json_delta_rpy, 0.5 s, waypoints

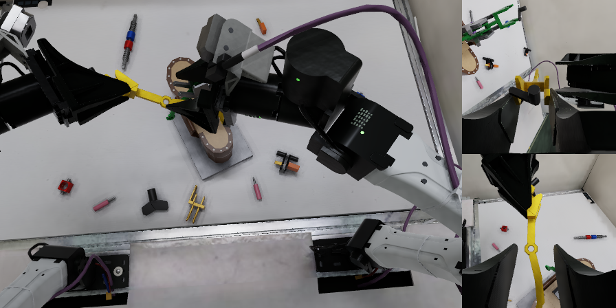R 222 33 378, 31 95 -5, 95 -31 11, 44. L 237 123 364, 52 -82 -23, -17 -37 91, 35. Camera -30 -28 804, 33 -1 -94, -7 -100 -1

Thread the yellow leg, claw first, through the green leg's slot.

{"right": {"position": {"x": -3.0, "y": -0.4, "z": -15.0}, "rotation": {"roll": -2.7, "pitch": 1.8, "yaw": 0.5}, "grip": 0.53}, "left": {"position": {"x": -0.1, "y": 0.0, "z": 1.6}, "rotation": {"roll": 0.0, "pitch": -0.3, "yaw": 0.0}, "grip": 0.00}}
